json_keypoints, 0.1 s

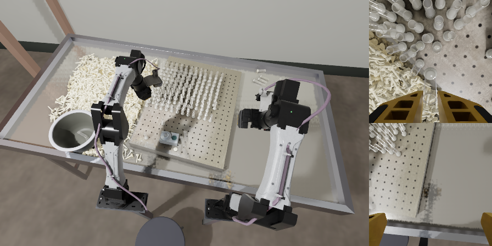R 272 -272 351, 45 0 -89, 1 -100 1, 94. L 470 195 189, 18 -13 -98, -81 -58 -7, 12. Camera -103 -25 958, 49 2 -87, 8 -100 2
{"right": {"points": [218.3, -271.6, 458.1, 271.3, -215.0, 350.3, 272.4, -329.0, 351.2]}, "left": {"points": [449.0, 209.9, 305.9, 456.8, 185.4, 187.6, 483.2, 204.3, 189.9]}}

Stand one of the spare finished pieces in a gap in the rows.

{"right": {"points": [218.1, -271.6, 458.1, 271.4, -214.9, 350.4, 272.4, -328.9, 351.2]}, "left": {"points": [458.6, 208.1, 309.3, 471.2, 184.4, 191.5, 493.4, 200.6, 193.8]}}
